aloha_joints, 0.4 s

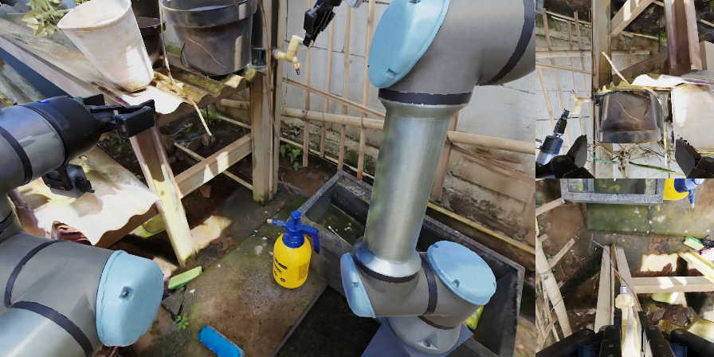R joints 64 -75 59 -85 -71 -47, 666 -387 737, 29 23 -93, -41 91 9, 17. L joints 50 -126 139 -183 -88 3, 408 149 758, 78 -60 -19, 62 79 5, 88. Camera -86 138 961, 68 -35 -65, -46 -89 0
[0.877, -2.197, 2.428, -3.191, -1.544, 0.050, 1.00, 1.112, -1.301, 1.034, -1.486, -1.242, -0.823, 0.20]

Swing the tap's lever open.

[0.877, -2.197, 2.428, -3.191, -1.544, 0.050, 1.00, 1.095, -1.258, 0.980, -1.440, -1.219, -1.130, 0.20]
